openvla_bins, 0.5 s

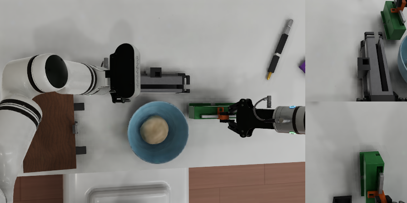R 179 39 828, -68 0 73, 1 100 0, 11. L -58 -42 816, 35 0 94, 1 100 0, 44. Camera 854, 22 1 -98

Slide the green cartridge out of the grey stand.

126 129 136 128 128 128 0 128 128 128 128 128 128 0
